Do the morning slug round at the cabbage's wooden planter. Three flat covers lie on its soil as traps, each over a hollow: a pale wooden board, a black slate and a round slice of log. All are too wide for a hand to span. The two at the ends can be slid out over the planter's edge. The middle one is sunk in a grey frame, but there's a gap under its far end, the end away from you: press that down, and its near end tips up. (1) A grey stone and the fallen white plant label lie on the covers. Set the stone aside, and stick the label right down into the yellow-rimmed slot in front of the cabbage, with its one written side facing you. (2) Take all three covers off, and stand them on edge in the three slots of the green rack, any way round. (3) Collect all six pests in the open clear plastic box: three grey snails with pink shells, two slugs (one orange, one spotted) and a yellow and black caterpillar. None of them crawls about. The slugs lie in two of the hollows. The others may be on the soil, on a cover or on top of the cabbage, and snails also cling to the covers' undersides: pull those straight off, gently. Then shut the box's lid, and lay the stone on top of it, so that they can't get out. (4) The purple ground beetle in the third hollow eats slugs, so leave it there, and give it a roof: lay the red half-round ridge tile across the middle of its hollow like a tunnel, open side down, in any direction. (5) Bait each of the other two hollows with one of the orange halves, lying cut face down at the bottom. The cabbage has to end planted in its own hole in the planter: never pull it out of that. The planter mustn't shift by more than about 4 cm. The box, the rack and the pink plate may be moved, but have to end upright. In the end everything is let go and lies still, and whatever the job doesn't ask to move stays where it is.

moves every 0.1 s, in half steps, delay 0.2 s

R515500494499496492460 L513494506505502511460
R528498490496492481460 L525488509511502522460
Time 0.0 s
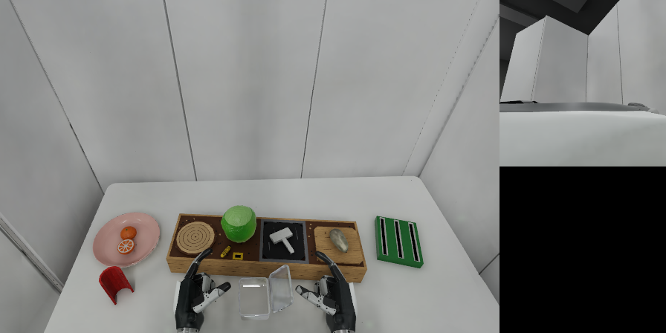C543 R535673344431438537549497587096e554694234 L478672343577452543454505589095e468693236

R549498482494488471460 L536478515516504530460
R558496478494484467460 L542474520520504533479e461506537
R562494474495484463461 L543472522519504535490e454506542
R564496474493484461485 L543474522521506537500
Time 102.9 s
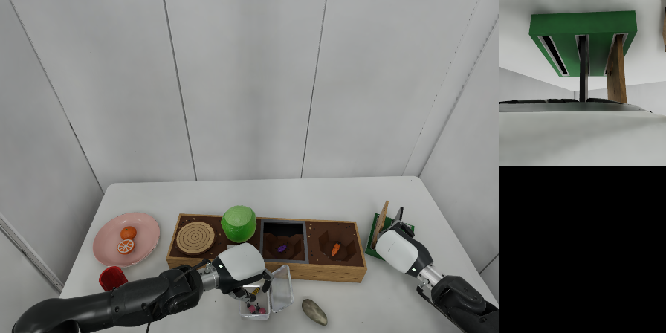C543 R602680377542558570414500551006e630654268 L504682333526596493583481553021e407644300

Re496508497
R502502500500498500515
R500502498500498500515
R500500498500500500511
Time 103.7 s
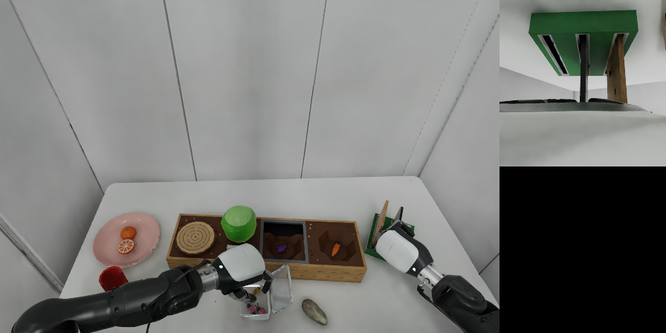C543 R603680377542558570414501551010e630655267 L504682333526596493583481553021e407644300

R490486483
R479472465
R459470462489498507516
R450476467478498513516
R445488488472498516510
R449494507469498518500
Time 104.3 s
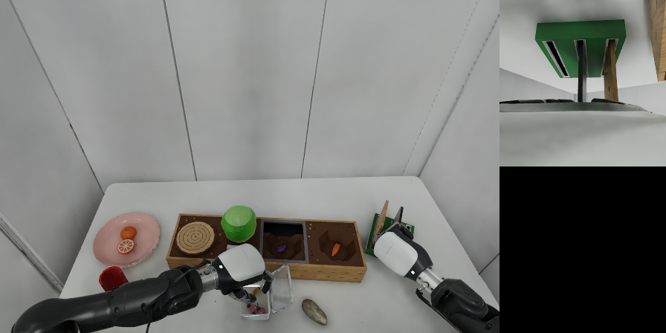C543 R598677371540564566414500552019e632653266 L504682333526596493583481553021e407644300

R453498518469498518500e498468560
R453500520469498518500e495464564
R455504520468498516500
R463504523468500516500
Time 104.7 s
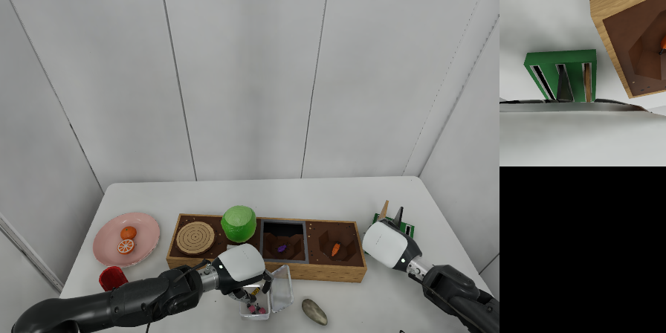C543 R587678371529582549414499551022e631649272 L504682333526596493583481553021e407644300

R458504525467500518500
R457506522467500520500e481464566
R457506522467500520500e481456566
R465506523468502516500
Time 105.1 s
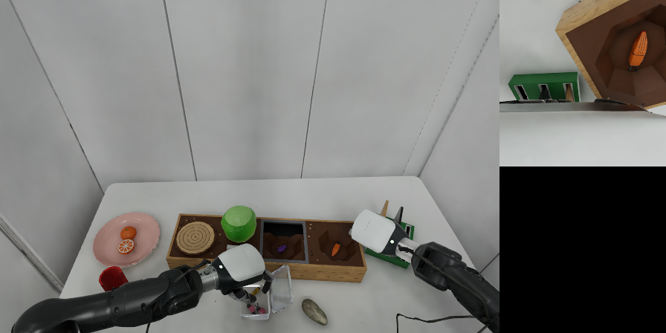C543 R579681373516595527414500551022e628646283 L504682333526596493583481553021e407644300

R483500522481502507500
R477500517485500508500
R476506511482500512500e487468537
R478510511481500509500e487462537
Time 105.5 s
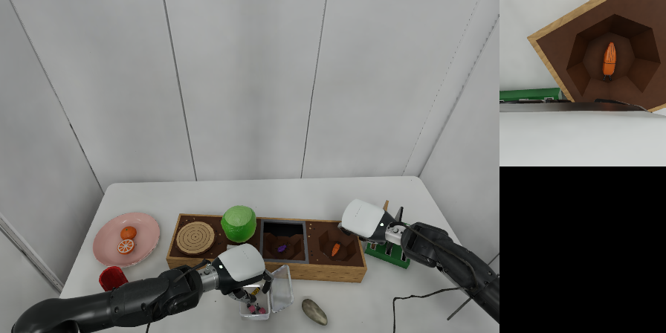C543 R572682376506599509414500551022e625640293 L504682333526596493583481553021e407644300

R488502513487500504500
R492496513492502503500
R487500508491500505500
R485506506489498507500e489470525
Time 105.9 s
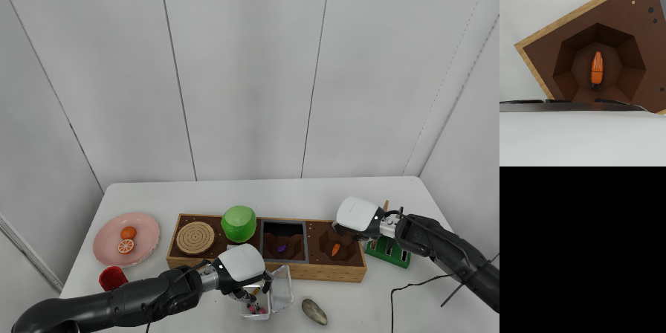C543 R569684377500600498414501552022e622636298 L504682333526596493583481553021e407644300

R487506506487500506500e491462525
R493502509490500503500
R498498512
R497496506
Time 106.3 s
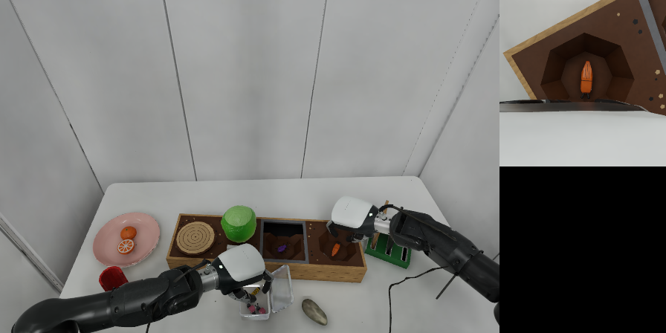C543 R565685377495599489414501551022e620633302 L504682333526596493583481553021e407644300

Re499486504
Re502486502
hold
R505496505
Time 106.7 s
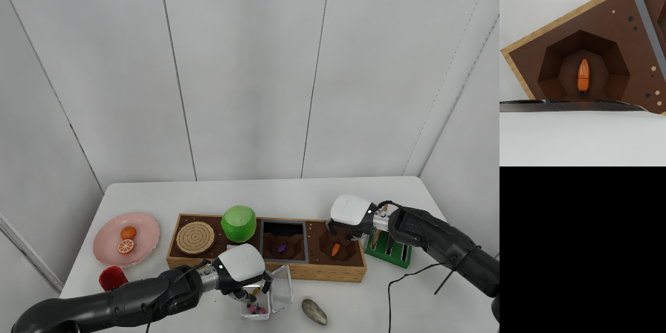C543 R564685378495599487414502551022e619631304 L504682333526596493583481553021e407644300

R504496503
hold
hold
hold
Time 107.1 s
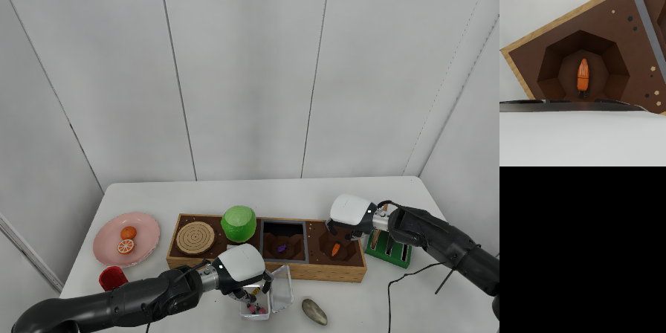C543 R564685378495599488414502551022e619631304 L504682333526596493583481553021e407644300

hold
R490508483
R479516465
R472528456
R474542454
R486540472e503502494
R494536483e500496502
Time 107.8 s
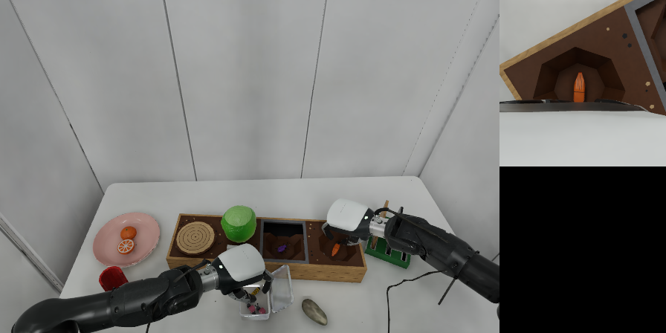C543 R560687374494599489414500551023e621632302 L504682333526596493583481553021e407644300

R501524494
R502510500
R502506502500502500496
R502508500
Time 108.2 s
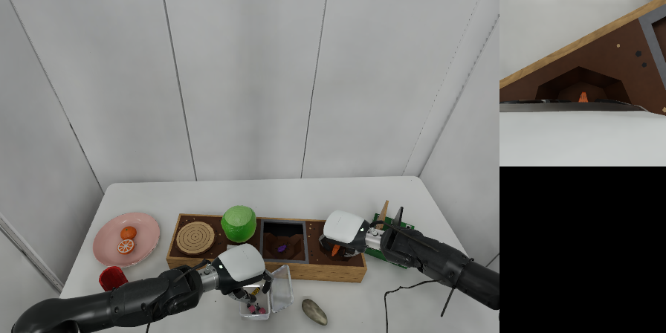C543 R559693370494599487414501551023e621633302 L504682333526596493583481553021e407644300

R502508500500500500492e499488506
R502508500500500500493e499486506
R504508499500500498492
R502504500500500500493
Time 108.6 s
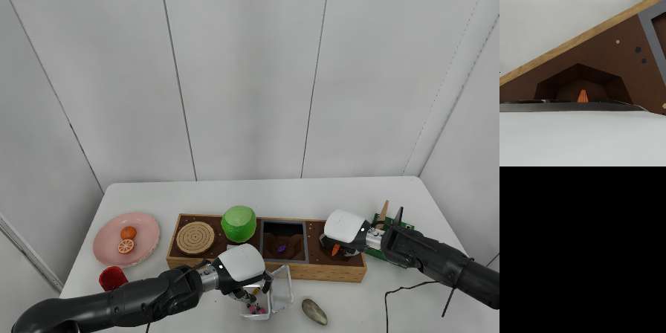C543 R560693371494599488414501552020e621632302 L504682333526596493583481553021e407644300

R500502500500500500495
R498502500500500500495
R498502500498498500495
R500502500498498500495
